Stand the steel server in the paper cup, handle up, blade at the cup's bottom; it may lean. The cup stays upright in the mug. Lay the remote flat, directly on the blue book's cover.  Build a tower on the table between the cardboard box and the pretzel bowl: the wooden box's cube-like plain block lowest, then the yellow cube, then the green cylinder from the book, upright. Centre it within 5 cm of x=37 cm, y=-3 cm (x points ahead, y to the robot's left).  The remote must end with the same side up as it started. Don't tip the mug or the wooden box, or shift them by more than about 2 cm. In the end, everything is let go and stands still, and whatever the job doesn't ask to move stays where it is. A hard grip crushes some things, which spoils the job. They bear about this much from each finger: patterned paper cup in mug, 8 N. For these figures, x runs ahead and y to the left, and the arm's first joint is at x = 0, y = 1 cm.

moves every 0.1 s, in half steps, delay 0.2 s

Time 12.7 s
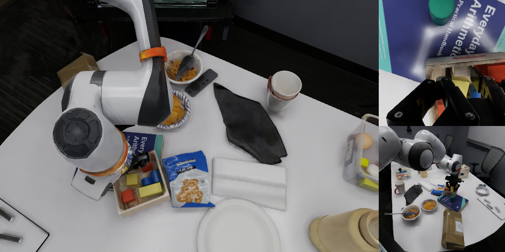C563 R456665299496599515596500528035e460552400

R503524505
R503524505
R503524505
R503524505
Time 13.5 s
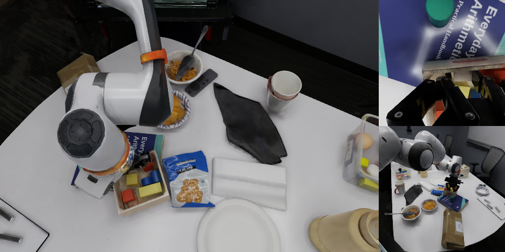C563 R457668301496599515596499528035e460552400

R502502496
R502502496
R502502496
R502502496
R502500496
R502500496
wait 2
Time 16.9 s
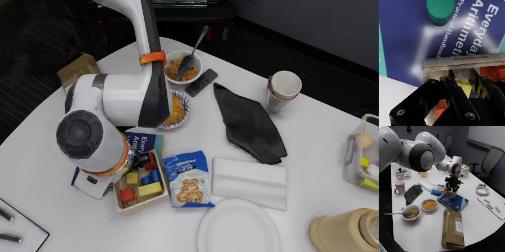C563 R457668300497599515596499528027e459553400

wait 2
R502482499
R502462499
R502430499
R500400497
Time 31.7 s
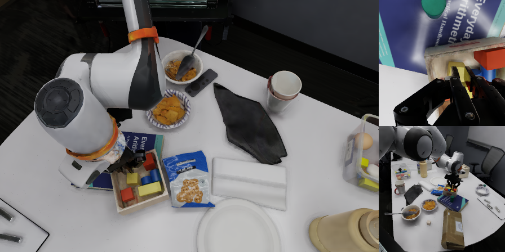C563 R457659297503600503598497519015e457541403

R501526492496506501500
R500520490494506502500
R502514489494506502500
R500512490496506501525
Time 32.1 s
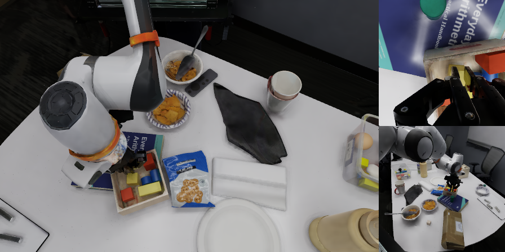C563 R457662298503600503598496519015e457542403

R500510490497506502525
R500510490497506502521
R500510490497506502512
R500508493
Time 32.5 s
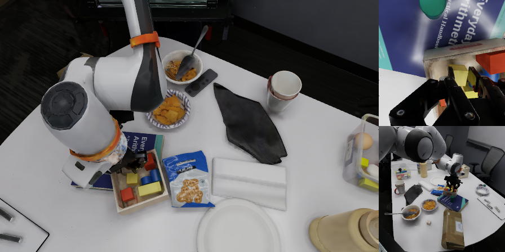C563 R457662297503600502598497518037e457542403

R499504496
R498500497
R498498497
R498498497
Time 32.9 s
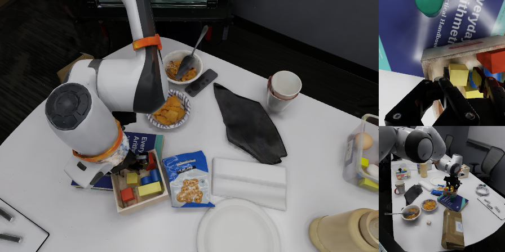C563 R458664297503600501599497516040e458543402

hold
hold
hold
hold
hold
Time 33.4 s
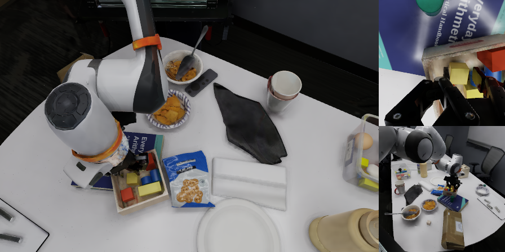C563 R457663296502600500599498516040e458543402

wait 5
R501502504502498499500
R502506506
R502510506
R503514505
R502516503
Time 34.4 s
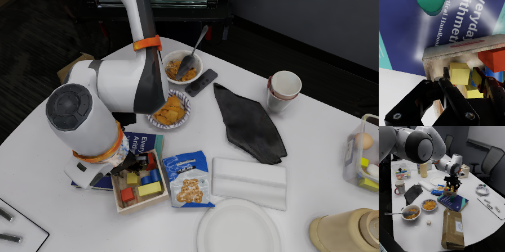C563 R457664296502600501599498516040e458543402

R504518502
R503514500
R502514499
R502514496
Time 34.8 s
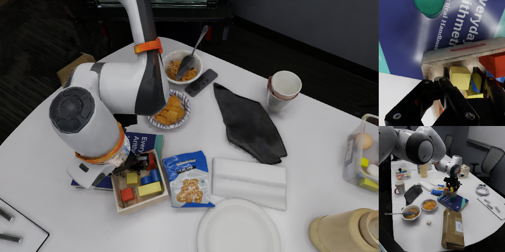C563 R457666297502600502599498516040e458544402

R502514496
R501510494
R501506494
R501502494
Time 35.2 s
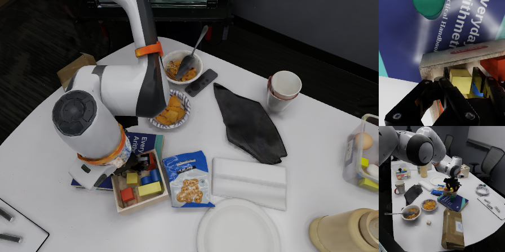C563 R457668298502600502599498516040e458546402

R501500494
R501500494
R502500496
R502502496
R502502496
hold
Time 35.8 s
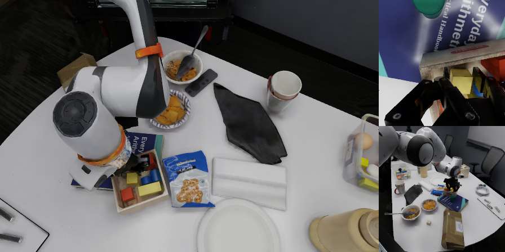C563 R457669297502600502599498516040e458546402

hold
hold
hold
hold
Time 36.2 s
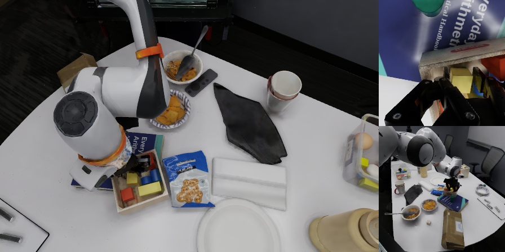C563 R458669297502600501599498516040e458546401

R498500501499498498460
R498500501499498498460
R500500503500498500463
R500500503500500500469
R501500504500500500470
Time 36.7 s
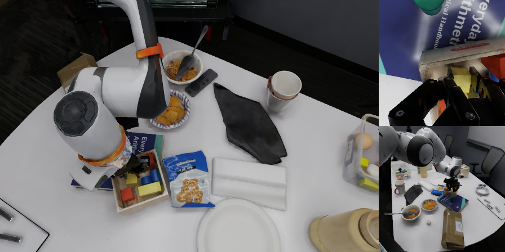C563 R458669296502600501598498517030e458546401

R501500504500500500470
R501500504
R501500504
R501500504
R501500504
R499500506
R499500506
R499500506
R499500506
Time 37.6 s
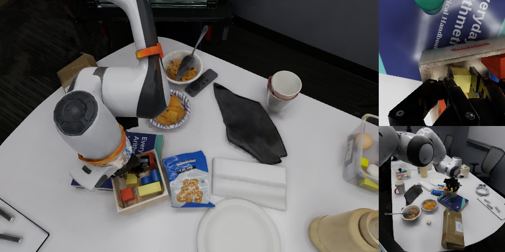C563 R458669296502600500598498517030e458546402

R501500504
R501500504
hold
hold
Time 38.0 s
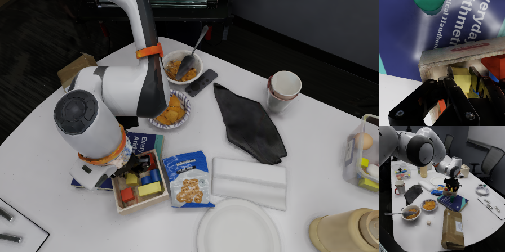C563 R458669297502600500598498517030e458545402

R500482503
R500462503
R498426501
R499392498
R498368511
R499358527
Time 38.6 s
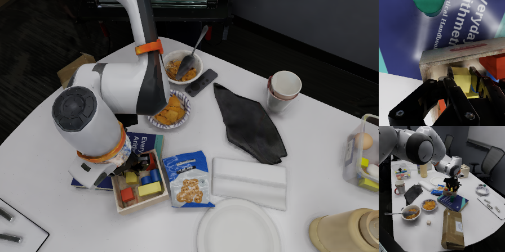C563 R458664296502600500598498517030e458541403

R497394558
R495430584504498499490
R494468599
R493490602500496500490
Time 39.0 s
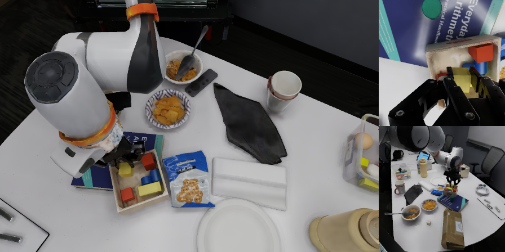C563 R457648301502600501598498518030e458529408

R491498599
R493496598
R492492593494496499490
R492488591494496499490
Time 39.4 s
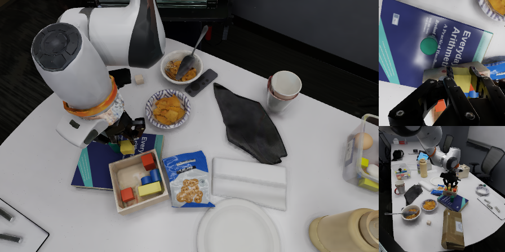C563 R456650317502600503598497519030e457518414

R490486587494496499490
R489486586
R489486583
R490486580494498499490
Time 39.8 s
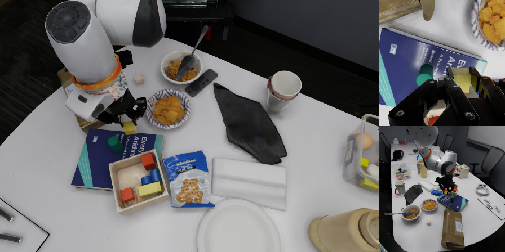C563 R455652332502600503598497522030e456510420

R490486577494498499490
R489486576493498500490
R490486573493498500490
R489486571493498500490
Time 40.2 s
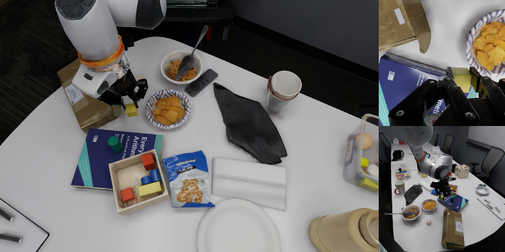C563 R454654347502600504597497524030e456504426

R489486571493500500490
R486488568493500500490
R488488567493500500490
R487488565492500499490
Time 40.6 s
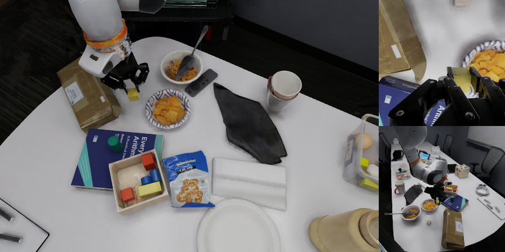C563 R453656362502600504597497525030e456500431

R487488562492498499490
R485486562492500499490
R485490559493500500490
R487494558493500500490
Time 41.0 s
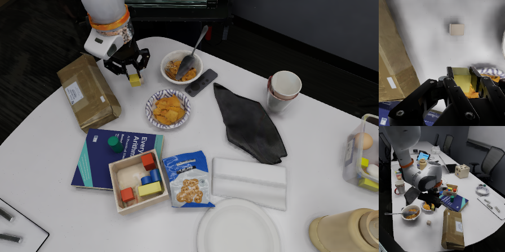C563 R453658377502600504596497528030e455497436

R487510548493502500490
R486520536492502499490
R486518512492502499490
R487526492493504500490
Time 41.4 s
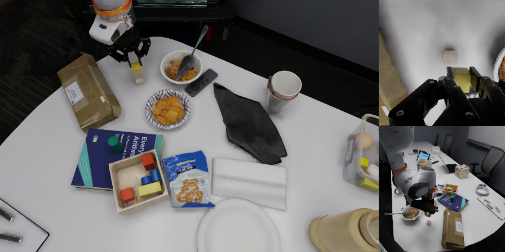C563 R452660390502600504596497529030e454495438

R487532478493504500490
R488538469493504500490
R487538468493504500490
R485536464494504502490
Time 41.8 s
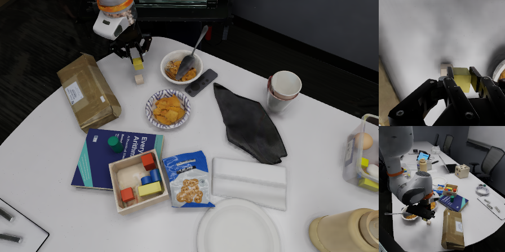C563 R452664396503600503595496530030e453497436

R483530461494504502490
R482526457494504502490
R481524452494504502490
R482524449494504502490
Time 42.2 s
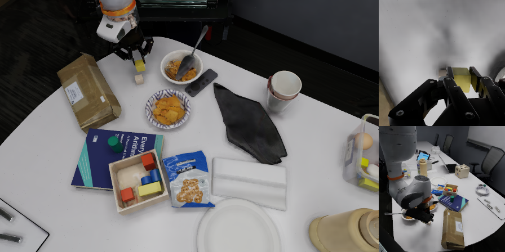C563 R453668398503600503595496529030e452500432

R481526448494504502490
R479520449495504503490
R480516450495504503490
R480510450495502503490
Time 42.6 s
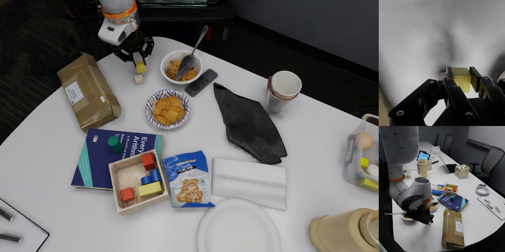C563 R453671398504600503596496529030e451502429

R482508449494502502490
R483506451494502502490
R483506451494504502490
R483506458495504503490
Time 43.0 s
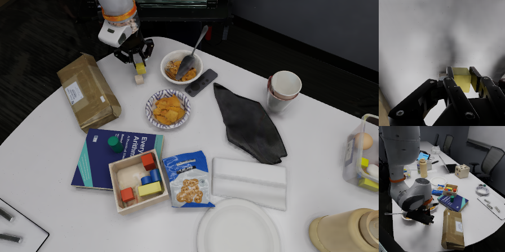C563 R452672397504600503595496529030e451503428

R488506472
R495504486
R502502496
hold
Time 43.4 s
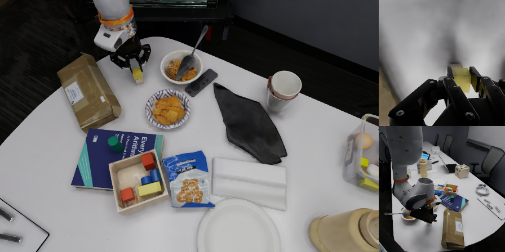C563 R450672391502600501596498528030e451504427

R502498503
R501498504
R501498504
R501498504
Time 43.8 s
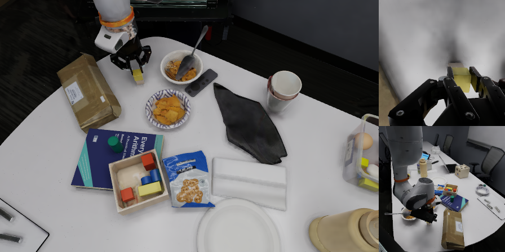C563 R450672391502600501596498528030e452505426

R501498504
R501498504
R501498504
R500498503
R500498503500500500522
R500498503500500500522
R500498503500500500522
R500498500500500500515
R500496497499500498505
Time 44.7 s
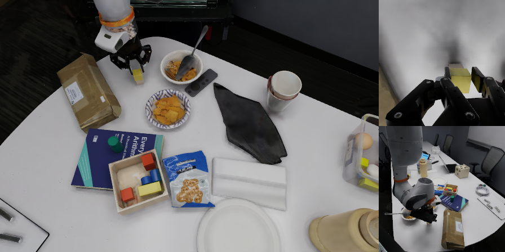C563 R450673392502600501596498528046e452505426

R499496496
R499496496
R500496497
R500498497
R500498497
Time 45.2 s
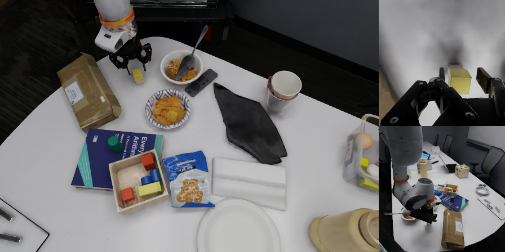C563 R450673392502600501596498528052e451505426

hold
hold
R502476499
R503452500
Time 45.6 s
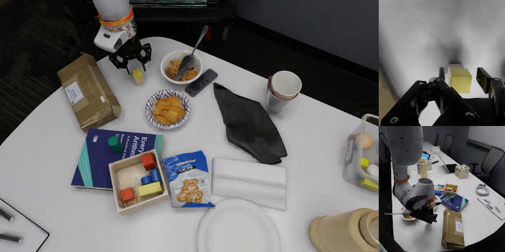C563 R450672392503600500596497527052e451504427

R501416494
R498384494
R494388475
R493402461
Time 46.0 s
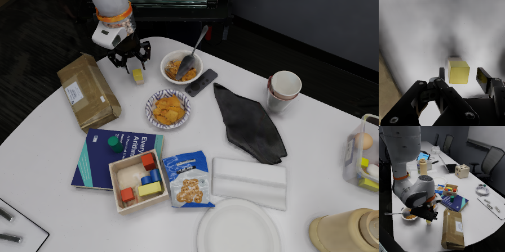C563 R450665389503600499596497528052e452499433

R491436445
R494464431504500502500
R496486420
R495498413506502501500
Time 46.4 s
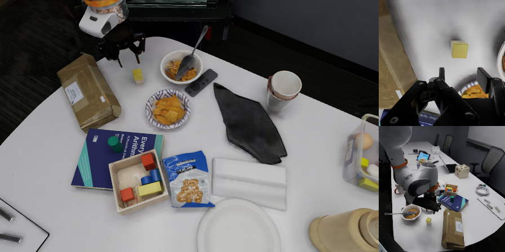C563 R449652381502600498596499529052e454492443

R496504410507504500500
R496510407508504501500
R495512406508504501500
R494514404507506503500
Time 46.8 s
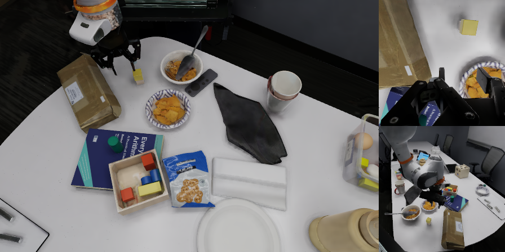C563 R447648369502600497595499530052e453493442

R494514404507506503500
R494514404507506503500
R494514404507506503500
R494514404507506503500
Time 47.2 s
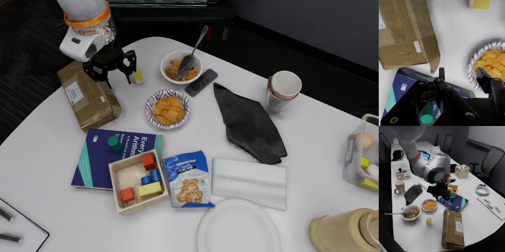C563 R446646355502600497595499530052e452497436

R494516404507506503500
R494516404507506503500
R494516404507506503500
R493518402508504504500
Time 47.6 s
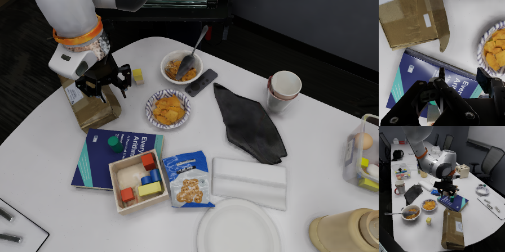C563 R445645343502600497595499530052e452501431

R494524404508504504500
R495532409508506504500
R498536431507506503500
R499548447507506503500
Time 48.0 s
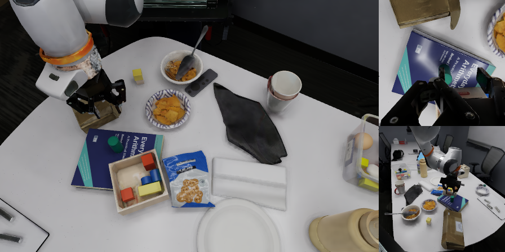C563 R443643328502600497595499531052e450507424

R501556460508506504500
R502558467508506504500
R502556472508504504500
R502550479508504504500
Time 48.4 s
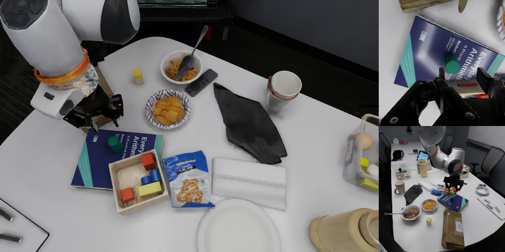C563 R443647321502600497595499530052e450512419

R502546486508504504500
R503544491508506504500
R504542495506506505500
R505542497506504505500
